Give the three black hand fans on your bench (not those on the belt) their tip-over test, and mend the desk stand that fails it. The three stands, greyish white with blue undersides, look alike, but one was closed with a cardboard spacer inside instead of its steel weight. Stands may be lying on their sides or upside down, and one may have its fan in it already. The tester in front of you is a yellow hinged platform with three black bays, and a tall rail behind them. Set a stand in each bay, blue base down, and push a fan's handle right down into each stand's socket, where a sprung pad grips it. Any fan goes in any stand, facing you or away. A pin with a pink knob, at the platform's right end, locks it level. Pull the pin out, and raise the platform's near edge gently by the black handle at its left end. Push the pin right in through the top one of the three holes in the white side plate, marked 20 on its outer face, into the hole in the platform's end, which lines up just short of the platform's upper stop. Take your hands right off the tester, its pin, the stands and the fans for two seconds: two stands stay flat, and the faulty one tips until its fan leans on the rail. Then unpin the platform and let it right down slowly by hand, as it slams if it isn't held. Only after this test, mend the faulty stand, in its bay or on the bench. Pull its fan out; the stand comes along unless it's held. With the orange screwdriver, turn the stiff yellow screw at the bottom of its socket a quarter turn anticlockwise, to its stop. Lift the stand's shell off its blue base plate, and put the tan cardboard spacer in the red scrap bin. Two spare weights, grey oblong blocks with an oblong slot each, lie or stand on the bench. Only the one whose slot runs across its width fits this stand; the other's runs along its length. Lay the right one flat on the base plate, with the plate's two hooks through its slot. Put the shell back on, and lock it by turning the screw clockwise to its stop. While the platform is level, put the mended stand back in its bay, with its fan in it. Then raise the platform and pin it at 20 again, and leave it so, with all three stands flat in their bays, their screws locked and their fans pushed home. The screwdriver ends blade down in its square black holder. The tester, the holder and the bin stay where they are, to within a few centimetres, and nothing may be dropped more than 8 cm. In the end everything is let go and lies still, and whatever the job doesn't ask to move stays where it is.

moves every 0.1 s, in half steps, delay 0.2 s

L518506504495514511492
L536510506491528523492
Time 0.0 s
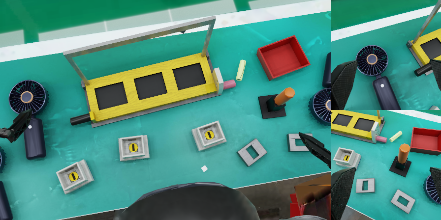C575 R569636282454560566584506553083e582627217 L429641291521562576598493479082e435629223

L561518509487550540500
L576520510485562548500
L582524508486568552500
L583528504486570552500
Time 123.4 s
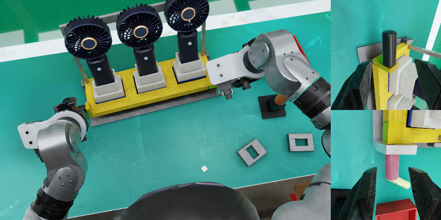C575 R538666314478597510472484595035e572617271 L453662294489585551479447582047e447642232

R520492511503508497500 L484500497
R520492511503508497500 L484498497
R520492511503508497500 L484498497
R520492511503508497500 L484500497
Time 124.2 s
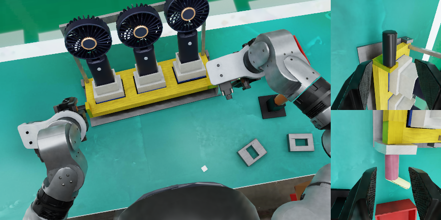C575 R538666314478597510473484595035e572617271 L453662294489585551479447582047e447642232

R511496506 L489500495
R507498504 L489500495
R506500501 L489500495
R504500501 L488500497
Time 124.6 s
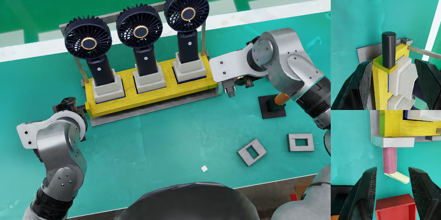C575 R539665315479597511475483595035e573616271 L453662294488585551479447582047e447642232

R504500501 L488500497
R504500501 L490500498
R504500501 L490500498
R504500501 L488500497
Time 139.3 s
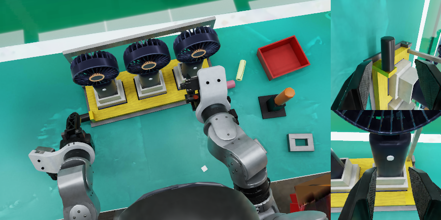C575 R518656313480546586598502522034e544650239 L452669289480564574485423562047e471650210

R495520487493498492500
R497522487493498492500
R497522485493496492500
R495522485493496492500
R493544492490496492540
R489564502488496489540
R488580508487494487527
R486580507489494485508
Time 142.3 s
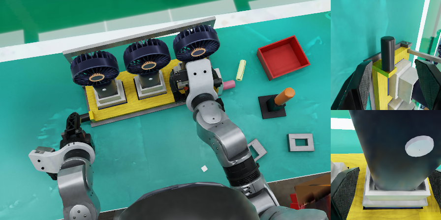C575 R515671321481550584597499523074e545650244 L452669289480564574485423562047e471650210

R499516487495498495500
R500516490495498495500
R500514490495498495500
R498516489495498493500
R499514487495496493500
R498514489497496495500
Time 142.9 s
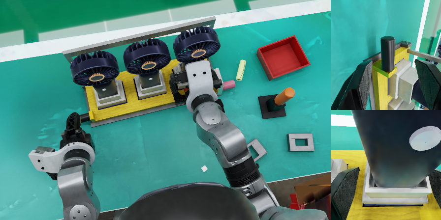C575 R515672321481551584597499523074e545650243 L452669289480564574485423562047e471650210

R498512489497498495500
R498512489
R500514490497498495500
R498512489497496495500
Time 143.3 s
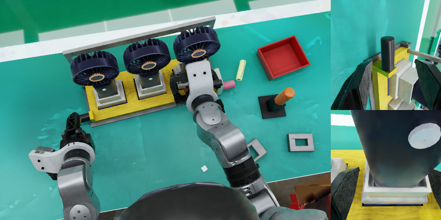C575 R515672321481551584597499523074e545650243 L452669289480564574485423562047e471650210

R498514489495498495500
R498514489495498495500
R498514489495498493500
R496512489497496495500
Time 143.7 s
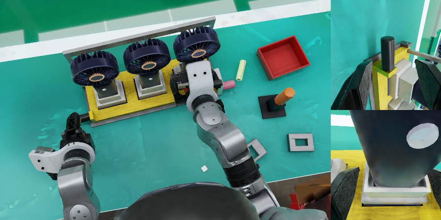C575 R515672321481551584597499523074e545650243 L452669289480564574485423562047e471650210

R498512491497496495500
R497506495499498496500
R498500498501498496500
hold
R497504495
R497506495
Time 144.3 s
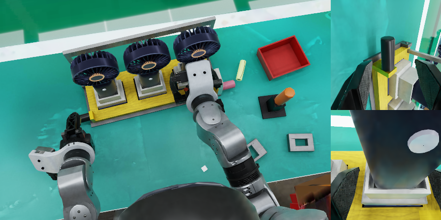C575 R515672321481551584597499523074e545650243 L452669289480564574485423562047e471650210

R497506493
R497508493
R497508493
R497508493
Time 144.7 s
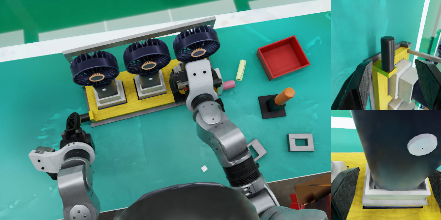C575 R515671321481550584597499523074e545650244 L452669289480564574485423562047e471650210

R497508493
R498508491
R497508493
R499508494
R499508494
R499508494
R499508494497498497460 L500500500500500500516
R499508494497498497460 L500500500500500500516
R499508494498498498460 L500500500500500500509
R499508494498500498460
R499508494498500498460
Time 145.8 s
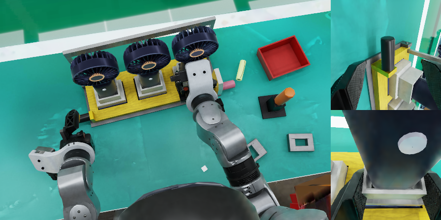C575 R515671321481550584597498523050e545650244 L452669289480564574485423562063e471650210

R501508494498500498460
R498496498
R496486501502498498490
R496474501
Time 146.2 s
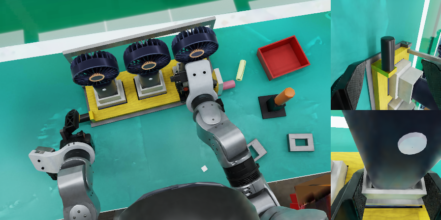C575 R515671321481550584597498523050e545650244 L452669289480564574485423562063e471650210

R496464501
R498458502
R498460500
R500472490500478510490
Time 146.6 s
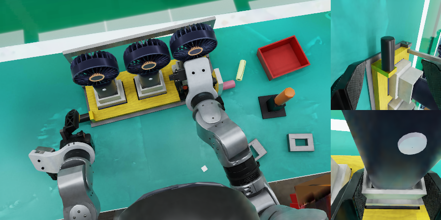C575 R514668321480550584597496525050e545649245 L452669289480564574485423562063e471650210

R500484480500454518490
R501492457502432521490
R493490439502420521490
R486486423503414515490 L516492500508516512500
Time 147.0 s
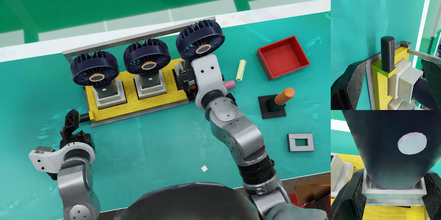C575 R516665319466550580592500540050e552648245 L452669289480564574485423562063e470650210

R482486416504412509490 L535484499516530522500
R483494410503414503490 L560472499527548537500e496482452
R486502405504414501490 L575462502537558545500e492480451
R492508406504414499490 L582460500540566550500
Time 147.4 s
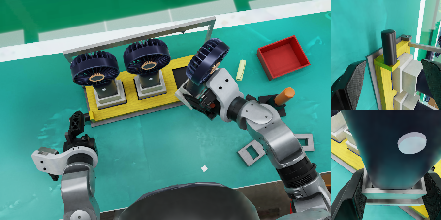C575 R515664306428547552560505580050e569643243 L456669288484559579497420559063e469649206

R498514407505414495490 L587458497542570550500
R504518417508414493490 L586460492541568548500
R507518422508416493490 L585462488541568546500
R510520443506426493490 L582466483541568546500
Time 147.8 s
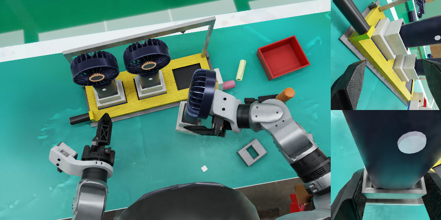C575 R512665289412546508511503599050e575637246 L469663288505537593540414532063e465645199

R511518457506438491490 L578470478541566546500
R511524480503466495490 L577476476542566544500
R508532490500486498490 L573476475544566544500
R508526502 L567478474544564544500
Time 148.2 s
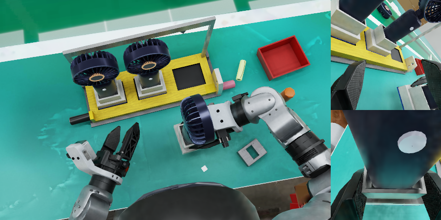C575 R512668279418550472467499594050e573636253 L484657285536519591567426489063e458642198

R505518505 L566480471544564544500
R505512507 L561484472544564544500
R503514507 L557488474544564542500
R504514509e502494509 L548492476544560542500e476502552
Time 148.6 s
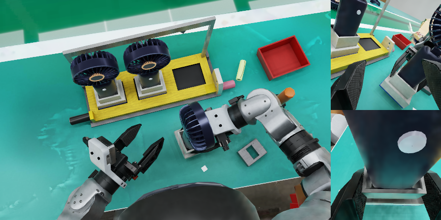C575 R513672278420550468462499593050e571637254 L496652281567510573568454443063e451641203

R504512509e502492509 L542496478542558540500e482502553
R503510507 L528502486534546534500
R501508506497506503490 L518506492527536528500
R500504508497506503490 L507506497515520516500
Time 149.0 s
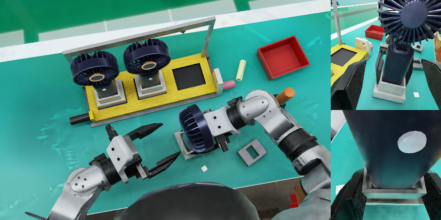C575 R513675278421552467461499592050e570637255 L505650277588512546548487413063e446641212

R502500509498506502490 L500502500507508508500
R505500507498506500490 L495500503
R505500507498506500490 L495498505
R505500507498506500490 L495496505
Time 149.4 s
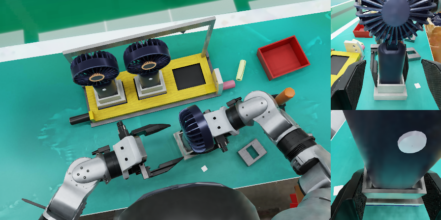C575 R513676278420550467461499592050e570637255 L507651275592518536537498407063e445641217

R505500507498506500490 L495496505
R505500507498506500490 L495496505
R505500507498506500490 L495494505
R505500507498506500490 L495494505
R505500507498506500490 L495494505
R505500507 L494496507
R505500507 L494496507
R505500507 L497496505
R505500507 L497496505
R505500507 L510504510
R505498505 L522514513504498499500
R505498503 L531524515
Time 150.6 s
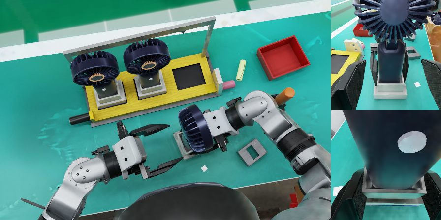C575 R513676278420550467462499592050e570637255 L507651275592518535536498407063e445641217

L531528515504496501500
L537526518
L541528519
L533522517
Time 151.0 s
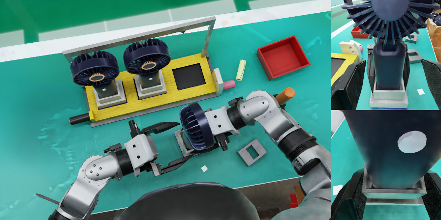C575 R513676278420550468463500593050e570637255 L513655277592516536537499407063e449644219

L522518513
L510510508
L505502505
L501498504
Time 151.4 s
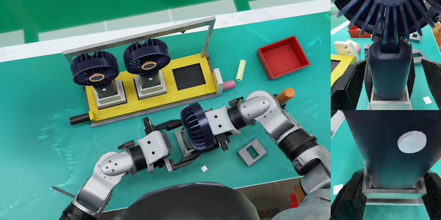C575 R514676278420551469464500593050e570637255 L519658279592517537537499407063e453647222

L501496504
L501496504
L501496504
L501496504
L501496504
L499498504
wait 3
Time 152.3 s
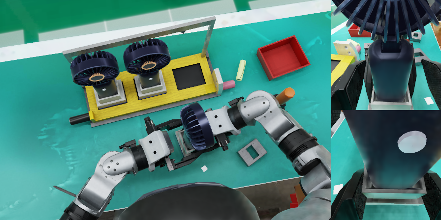C575 R514676278420551469464500593050e570637255 L519659279591517537537500407063e453647223

R500502500 L500500502500500500460
R502504498 L500498502500500500460
R505510497498500498490 L502490502502500498460
R507514495497502495490 L504484499505502495460
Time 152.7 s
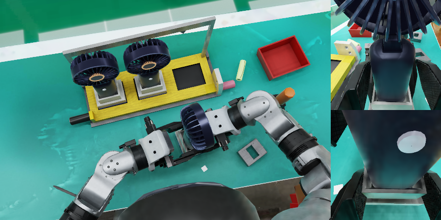C575 R514676278420550468463500593050e570637255 L519659280591517537538500407045e453647223

R505514497497502495490 L504472501505500497460
R505512497497502495490 L500464498502500498460
R507514497497502493490 L500452498
R507514497497502493490 L502446498501502496490
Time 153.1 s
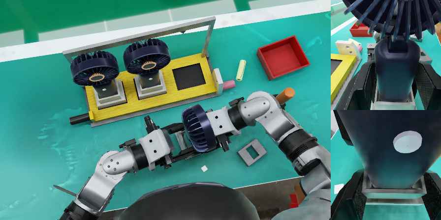C575 R514676278419550468463499593050e570637255 L519658280591518538538500408040e453647223

R502506500498500498490 L502444500
R499498504500500500490e504492509 L502442498503502495490
R501502504e504490509 L470458497513512515490
L434488494516524538490
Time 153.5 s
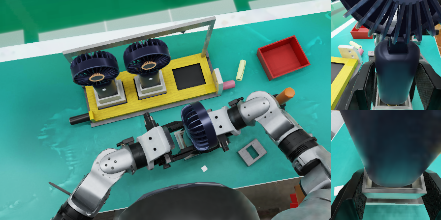C575 R514676278419550468463499593050e570637255 L518652280591519537538500407040e450645224

R497502497 L388518490516530559490
L366526487513528562490
L349536487512524566490
L346538491512522566490
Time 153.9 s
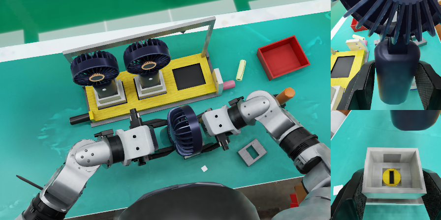C575 R513675278419550468463500593050e571636256 L505652278588540526522515404040e441637227

L342540492510520568490
L338538491507518569490
L336534491507518571490
L335532488505518571490e488456487
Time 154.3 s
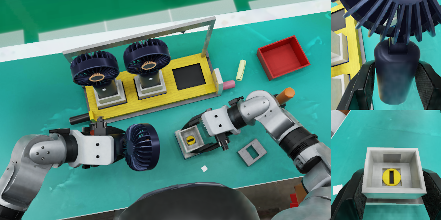C575 R513676278419550468463500593050e571636256 L479660275568571516499523403040e432623224

L333528488505518571490e492462490
L329526487505518573490
L325522484502520574490
L328522481500522574490
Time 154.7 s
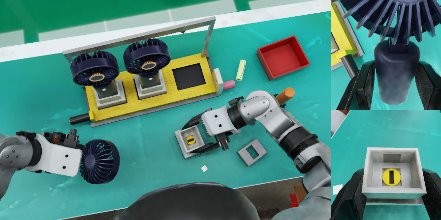C575 R513676279419550468463500593050e571636256 L452667271536593510477519405040e429616222

L352520484500524567490
L375514489498524563490
L421516495501514541490
L453518500501504523490
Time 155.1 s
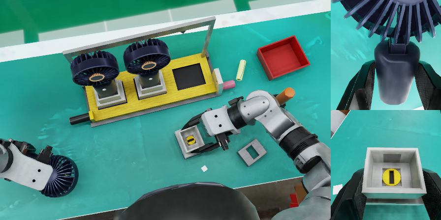C575 R513676279419550468463500593050e571636256 L427672267498600507457505410040e429612221

L477514503502498509490
L483510502501496504490
L481504504503496505490
L482506506503496505490
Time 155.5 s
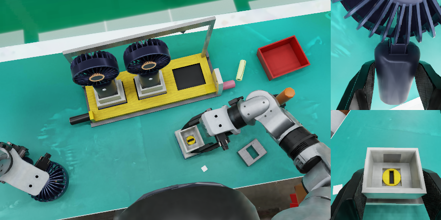C575 R513676279419550468463500593050e571636256 L422676266487599506451499413040e429614222

L482506506503496505490
L485508505503496505490
L483508504503496505490
Re505492505 L483510504503496505490
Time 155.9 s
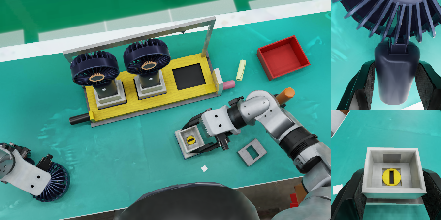C575 R513676279419550468463500593050e571636256 L422679266487599506450499413040e429615222

Re505492505 L481504504503494505490
L483500504503494505490
R497500497 L483496504503494505490
L483496504503494505490
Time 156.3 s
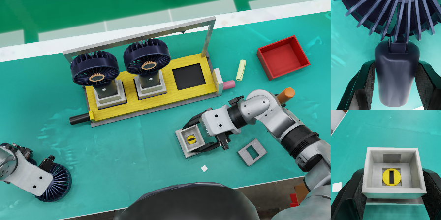C575 R514676279420551469463499593050e571635257 L422681266487599507449499414040e430617223

L483496502503494503490
L483496502503492503490
L483494502503492503490
L483494502503494503490
L483496502503494503490
L483494502503494505490
L483494502503492505490
L483496502501492504490
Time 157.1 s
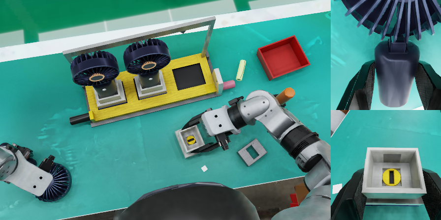C575 R514676279420550468463500593050e571635257 L422681266487599507449499414040e430617223

L483496502501492504490
R500500498500500500526 L483496502502492502535
R500500500500500500526 L483496502503494503535
R500500500500500500522 L485494503503494503531
R500500498500500500505 L485492503503496505510
L485492503501496504500
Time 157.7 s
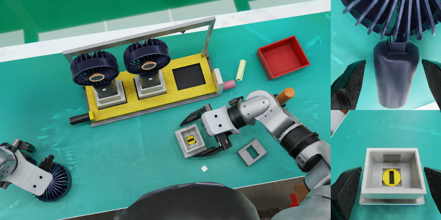C575 R514676279419550468463500593072e571635257 L421681266487599507451499413069e430617223

L483490504501496504500
L483490504501496504500
R519478508 L497464497502498502500
R539456519 L509438496500502500500
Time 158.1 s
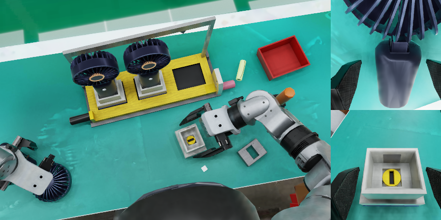C575 R513676279419550468463500593074e572634257 L421681266487599507450500413074e430616223

R563436530501512488500 L533418497500494482500
R571428538499522475500 L551414503499484467500
R589428552498540463500 L587428507496472444500
R596430564499552457500 L619440516497468430500
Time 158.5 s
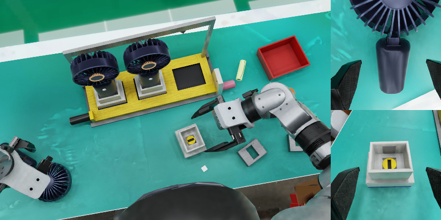C575 R522669282421555472467502594074e577629256 L425673264491600504450499413074e429612221

R605440570500564455500 L640460523499466420500
R609448571502568453500 L646470526500468418500
R611456563502572455500 L646484526498468418500
R612460557504574456500 L642490527497468421500
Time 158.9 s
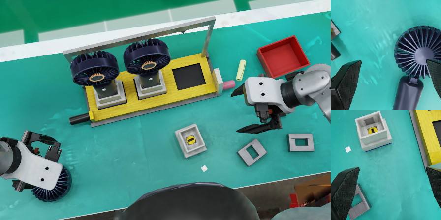C575 R540659292434575493499508600074e586613254 L446665266532595503468514406074e429611221

R608468538503572460500 L642496527494468423500
R601474524500570463500 L642498527494468425500
R574482508498556473500e501472486 L640502527492466426500
R549484502498544481500e500486492 L638502526489466428500
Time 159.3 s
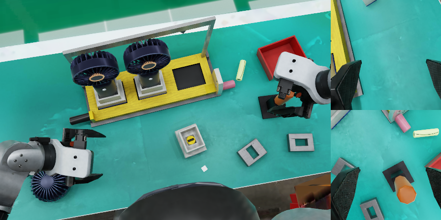C575 R559653299459590516541503591074e588601251 L473665270572569511495521402074e433624221

R528488502500526490500 L628506524486466435500
R515486507503512495500 L617512526482466441500
R510488510505504497500 L587518521483470455500
R510490510505502497500 L568522517486476468500
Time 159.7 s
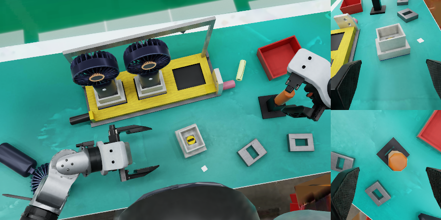C575 R566653298472594520561501579074e588598249 L499665275591532525522512403074e443639220

R510490510505502497500 L529520506491488486500
R510490510505502497500 L512512501495494495500
R510490510505502495500 L498508498
R510490510505502495500
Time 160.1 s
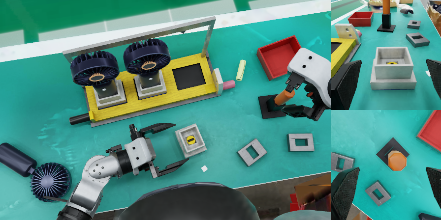C575 R566652298472594520561501579074e588598249 L511667277592517535535501406074e452646220

R510490508505502497500
R512490511505502497500
R510490512505502497500
R510490512505502497500
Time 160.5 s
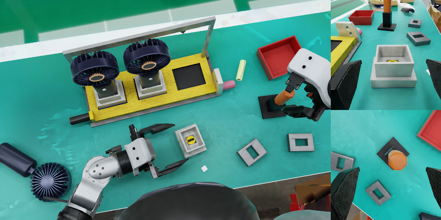C575 R566652298473594520561501579074e588597249 L511668277592517535536500407074e453646220

R513496507503504497500
R513496507
R512494511505502497500
R510490512505502497500
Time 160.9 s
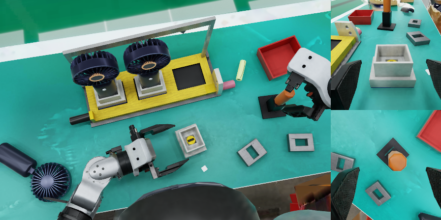C575 R566652298472594520561501579074e588597249 L511668277592517535536500407074e453646220

R510490512505502497500
R512492509505502497500
R513496507503502497500
R512492511505502495500
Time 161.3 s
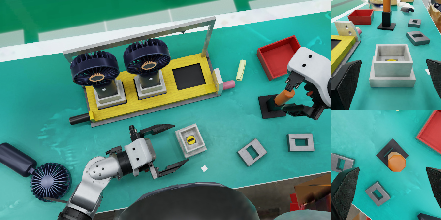C575 R565652299472594520561501579074e588597249 L511668277592517535536500407074e452646220

R509490514507502495500
R512496509503504497500
R510494508
R510494508
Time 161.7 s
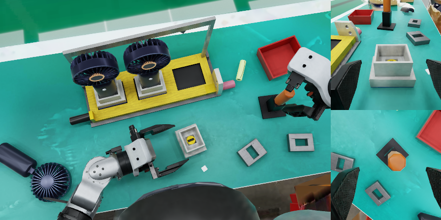C575 R566652299472594520561501579074e588597249 L511668277592517535536500407074e452646220

R512496509503502497500
R512494509505502497500
R517502514508502493474 L515508505
R522508519510502492474 L530518513
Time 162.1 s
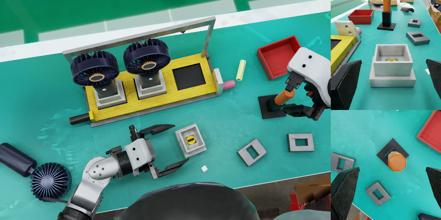C575 R565652299472594520561501579074e588597249 L511668277592517535536500407074e453647220

R516512522510500492484 L543530518
R513520517508502493500 L546532516
R506534518506502493500 L534528512
R506544518504502493500 L525520508
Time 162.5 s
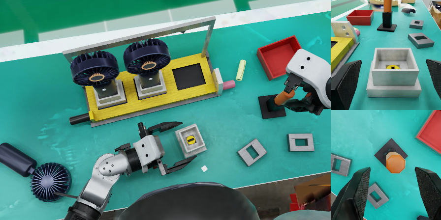C575 R566654299472594522560499580049e588599250 L516670279592516536536499407074e456648223

R509536516504502493500 L514510503
R516526512504504493500 L508504502
R518510510504504493500 L504500501
R516502512503502495500
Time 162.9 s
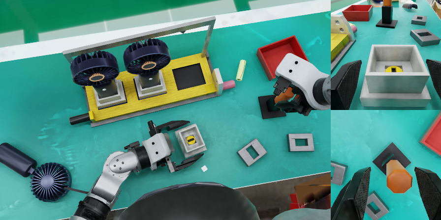C575 R564661301473594522560499580049e588605251 L519674281592518536536499407074e459650225

R516498510503502495500
R514496511505502495500
R510496508505502497500
R512494509
